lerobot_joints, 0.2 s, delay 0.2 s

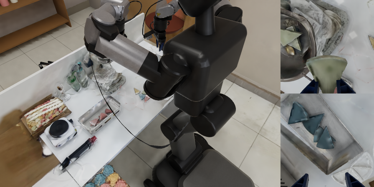R joints -84 -62 88 -80 84 -69 64, 430 -261 166, 0 0 -100, 89 -45 0, 42. L joints -113 53 -91 -88 -77 -74 -95, 458 93 334, 19 -4 -98, -79 -60 -13, 19. Camera -276 610 1011, 45 -44 -77, -70 -72 0
{"right_j1.pos": -84.5, "right_j2.pos": -61.5, "right_j3.pos": 88.2, "right_j4.pos": -80.2, "right_j5.pos": 84.2, "right_j6.pos": -69.1, "right_j7.pos": 64.2, "right_grip.pos": 41, "left_j1.pos": -112.8, "left_j2.pos": 53.3, "left_j3.pos": -91.3, "left_j4.pos": -87.6, "left_j5.pos": -76.9, "left_j6.pos": -74.3, "left_j7.pos": -94.6, "left_grip.pos": 19}

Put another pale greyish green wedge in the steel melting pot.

{"right_j1.pos": -84.5, "right_j2.pos": -61.5, "right_j3.pos": 88.2, "right_j4.pos": -80.2, "right_j5.pos": 84.2, "right_j6.pos": -69.1, "right_j7.pos": 64.2, "right_grip.pos": 41, "left_j1.pos": -113.2, "left_j2.pos": 52.0, "left_j3.pos": -93.5, "left_j4.pos": -82.4, "left_j5.pos": -75.8, "left_j6.pos": -73.1, "left_j7.pos": -95.2, "left_grip.pos": 15}
